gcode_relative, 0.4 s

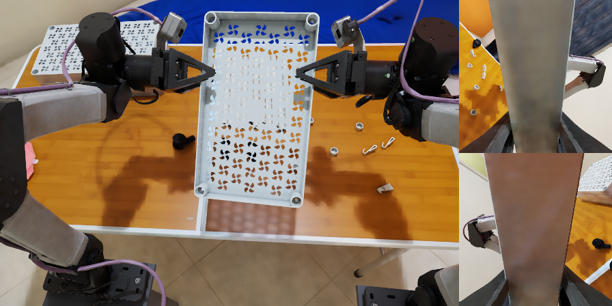R 323 -61 288, 0 100 0, 57 0 -82, 36. L 326 103 277, 1 -100 -1, -56 -1 83, 34. Camera -73 2 704, 49 9 -87, 10 -99 -5

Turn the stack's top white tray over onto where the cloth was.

T1 G91 G1 X0.0 Y0.3 Z0.1 A-0.4 B22.6 C-0.1 S0.0
T2 G91 G1 X-0.5 Y-0.3 Z0.4 A-0.3 B22.6 C-0.1 S0.0
